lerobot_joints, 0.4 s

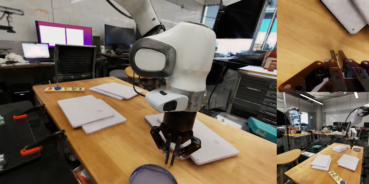R joints -9 39 -33 -119 38 147 87, 408 -394 25, -2 0 -100, 42 -91 -1, 7. Camera 107 -541 333, 67 66 -34, 72 -69 8
{"j1.pos": -8.9, "j2.pos": 38.7, "j3.pos": -32.8, "j4.pos": -119.2, "j5.pos": 37.8, "j6.pos": 147.2, "j7.pos": 87.0, "grip.pos": 9}

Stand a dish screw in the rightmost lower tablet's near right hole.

{"j1.pos": -9.9, "j2.pos": 40.0, "j3.pos": -31.8, "j4.pos": -118.3, "j5.pos": 39.4, "j6.pos": 147.7, "j7.pos": 87.5, "grip.pos": 9}
